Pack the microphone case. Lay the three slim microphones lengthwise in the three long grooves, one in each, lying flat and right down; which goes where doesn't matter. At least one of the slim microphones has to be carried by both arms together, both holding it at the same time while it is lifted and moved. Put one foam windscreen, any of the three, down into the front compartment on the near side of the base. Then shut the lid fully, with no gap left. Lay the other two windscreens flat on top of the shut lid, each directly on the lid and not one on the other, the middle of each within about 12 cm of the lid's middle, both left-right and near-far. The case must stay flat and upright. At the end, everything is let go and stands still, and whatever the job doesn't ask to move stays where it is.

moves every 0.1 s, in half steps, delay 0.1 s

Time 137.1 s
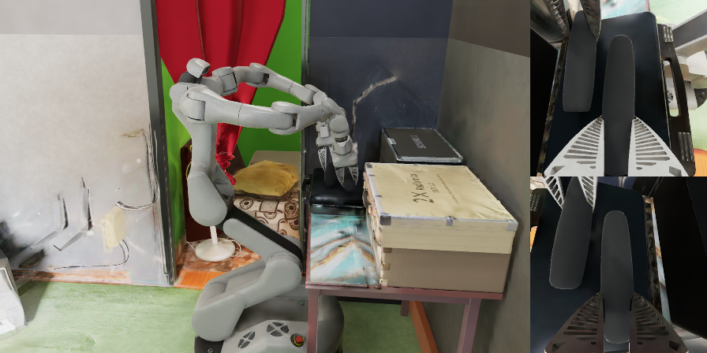C521 R589691729524591533597478489044e512609646 L575691776514591461403520513042e489576826 E500530

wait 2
R500504500
R500508500
R500510500
R500506500
R500502500500502500524 L500500500500500500526
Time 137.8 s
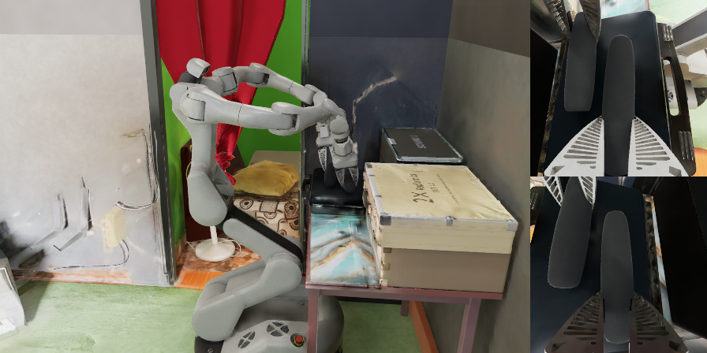C521 R590692729524591533597478489044e512609646 L575691776514591461403520513042e489576826 E500530

R500500500500502500524 L500500500500500500526
R496498500500500502518 L500498500500500500518
R496496502
R496476498 L496476504e492482503
R493456495 L493456509e480478506
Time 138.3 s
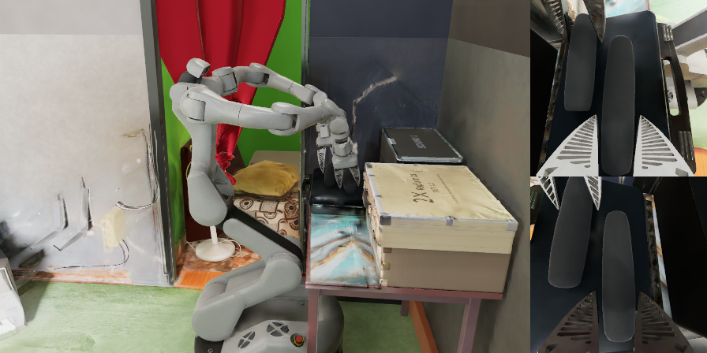C521 R589692729524592532597479489066e512609646 L575691776513591461403520513066e489576826 E500530

R489430489 L501418506
R486416485 L493410511
R490428485 L495426513
R493444489 L499444510
R495470494 L498470504
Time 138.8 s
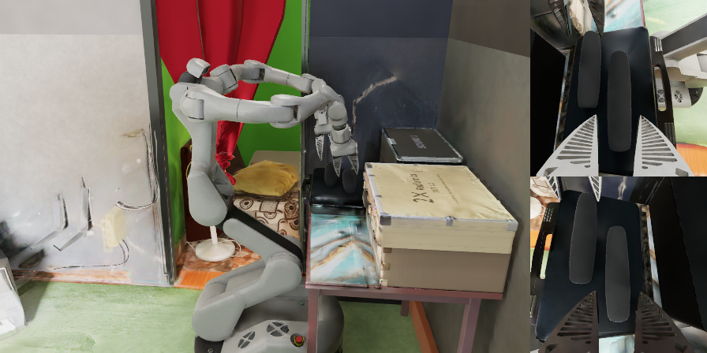C521 R586677726524592532597479489066e513602642 L573676779513591461403520514066e483572828 E500530

R500486498 L500488500
R500496500
hold
hold
hold
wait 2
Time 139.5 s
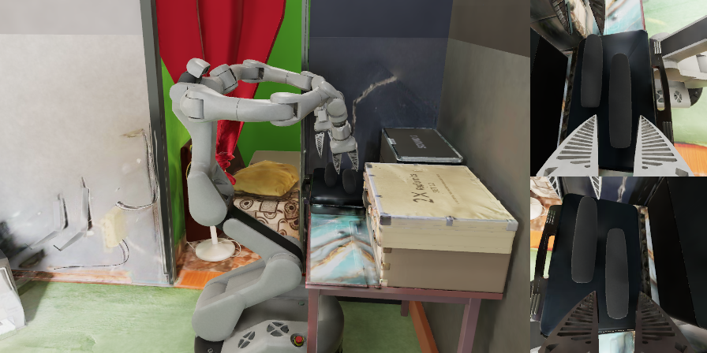C521 R586675726524592532597479489066e514600641 L573673779514591461403520513066e481572829 E500530

hold
hold
hold
hold
hold
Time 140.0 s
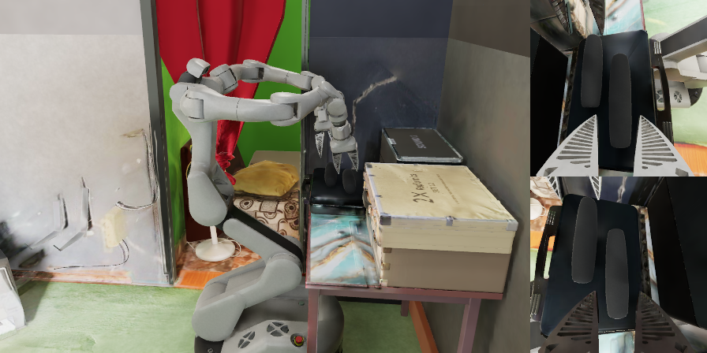C521 R586675726524592532597479489066e514600641 L573673779514591461403520513066e481572829 E500530

hold
hold
hold
hold
hold
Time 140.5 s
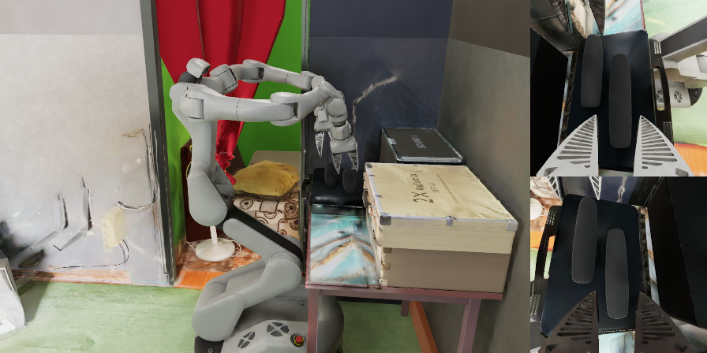C521 R586675726524592532597479489066e514600641 L573673779514591461403520513066e481572829 E500530

done
